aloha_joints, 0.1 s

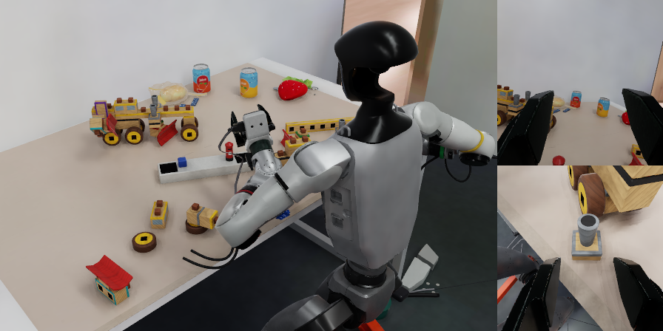R joints 32 -53 -3 -44 30 19 29, 178 -115 33, 56 66 -50, 77 -64 0, 46. L joints -29 54 -49 -35 -40 -24 41, 305 61 217, 85 -34 40, -43 -89 17, 58. Camera -525 738 754, 65 -54 -54, -64 -77 -1
[-0.503, 0.935, -0.862, -0.612, -0.692, -0.415, 0.713, 0.70, 0.555, -0.917, -0.052, -0.771, 0.530, 0.331, 0.502, 0.55]

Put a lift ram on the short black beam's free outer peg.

[-0.503, 0.935, -0.862, -0.612, -0.692, -0.415, 0.713, 0.71, 0.423, -0.891, 0.069, -0.745, 0.504, 0.392, 0.446, 0.56]
